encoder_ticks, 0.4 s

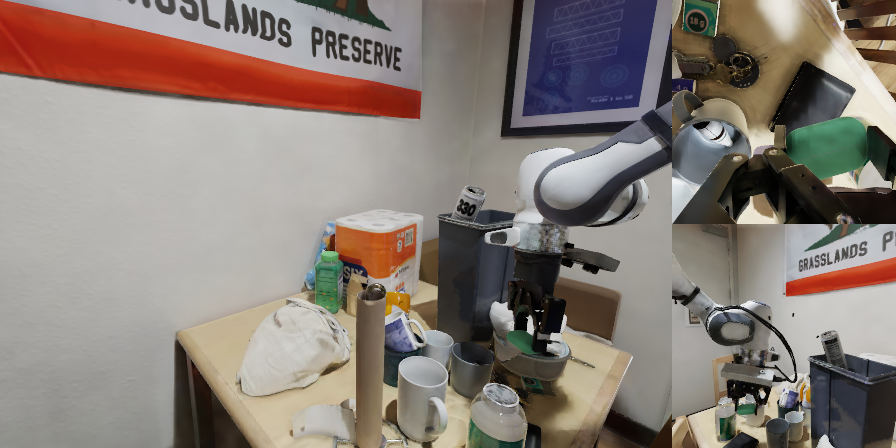R joints 17 -3 -21 -135 8 126 -58, 469 -11 180, -9 13 -99, -73 66 16, 62. Camera 278 613 511, 76 -62 -21, -63 -77 1
2243,2017,1804,515,2133,3485,1389,62

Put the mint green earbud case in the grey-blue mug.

2214,2069,1761,445,2100,3575,902,22
